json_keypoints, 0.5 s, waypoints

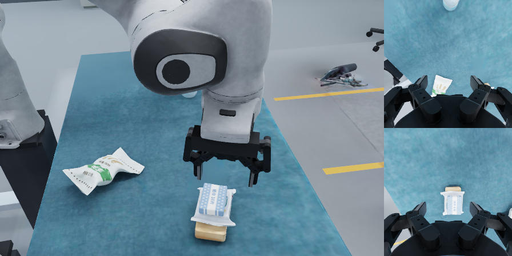R 500 -255 207, 1 0 -100, -92 39 -1, 85. L 454 204 272, -12 -22 -97, 84 -54 2, 85. Camera 358 -638 642, 16 77 -62, 98 -21 0
{"right": {"points": [499.0, -255.5, 326.5, 548.5, -275.6, 206.9, 452.1, -234.2, 206.1]}, "left": {"points": [467.6, 230.5, 388.6, 497.7, 175.8, 273.5, 409.3, 231.8, 271.4]}}

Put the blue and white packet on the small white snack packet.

{"right": {"points": [490.2, -255.3, 328.7, 538.3, -276.7, 208.8, 441.6, -235.7, 208.7]}, "left": {"points": [467.6, 230.7, 388.6, 497.7, 175.9, 273.4, 409.0, 232.1, 271.4]}}
